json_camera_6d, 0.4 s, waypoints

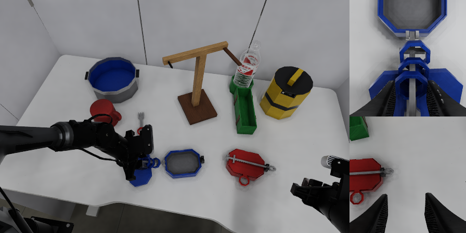R 320 158 504, 19 -8 98, 95 27 -17, 36. L -98 138 685, 37 46 81, 12 84 -53, 31. Camera 716, 0 -53 -85
{"right": {"position": [0.320, 0.158, 0.504], "rotation": [0.254, -0.959, -0.127, 0.947, 0.273, -0.167], "gripper": 0.036}, "left": {"position": [-0.098, 0.138, 0.685], "rotation": [0.923, -0.287, -0.256, 0.116, 0.843, -0.526], "gripper": 0.031}}

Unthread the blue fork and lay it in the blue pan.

{"right": {"position": [0.320, 0.158, 0.504], "rotation": [0.254, -0.959, -0.126, 0.947, 0.273, -0.167], "gripper": 0.036}, "left": {"position": [-0.115, 0.135, 0.674], "rotation": [0.863, -0.428, -0.269, 0.186, 0.763, -0.619], "gripper": 0.026}}
